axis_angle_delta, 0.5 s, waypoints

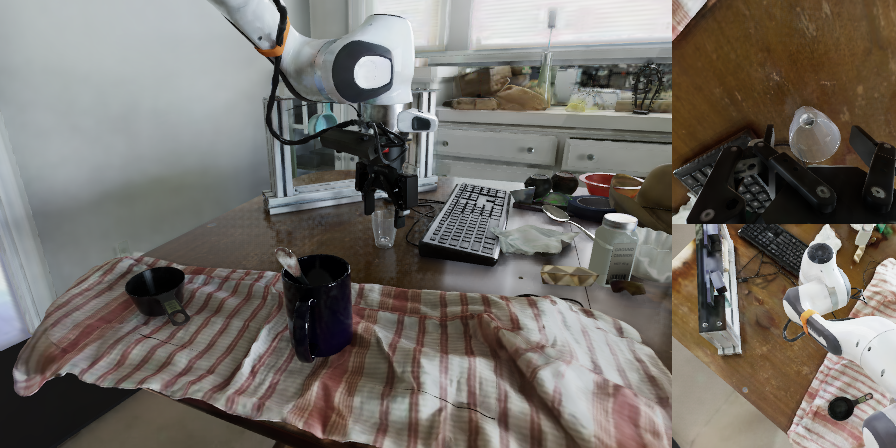R 763 29 53, 0 1 -100, -2 100 1, 80. Camera 290 -533 337, 51 78 -37, 83 -56 -3

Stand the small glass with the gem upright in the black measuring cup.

position: 0.4 0.1 -0.1; rotation: -1.00 0.01 -0.10 0.4; gripper: 4.0
